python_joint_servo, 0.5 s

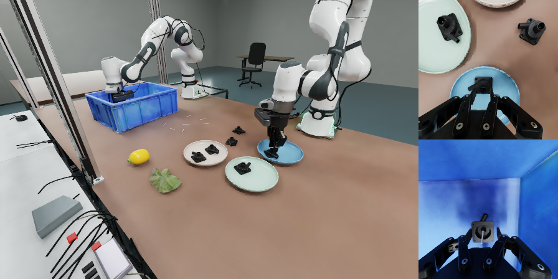R joints 42 47 -40 -102 39 132 -110, 644 -456 31, 0 -1 -100, 100 7 0, 67. L joints -5 3 -8 -160 3 162 25, 369 443 44, -1 0 -100, -66 -75 0, 40. Camera 1082 696 479, -64 -59 -49, -67 74 0
right.servo_j([0.734, 0.816, -0.697, -1.772, 0.676, 2.312, -1.925])
right.gripper.move(0.067)
left.servo_j([-0.094, 0.052, -0.132, -2.791, 0.050, 2.829, 0.444])
left.gripper.move(0.040)

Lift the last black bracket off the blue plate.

right.servo_j([0.773, 0.747, -0.751, -1.785, 0.635, 2.247, -1.906])
right.gripper.move(0.066)
left.servo_j([-0.093, 0.088, -0.129, -2.781, 0.062, 2.860, 0.435])
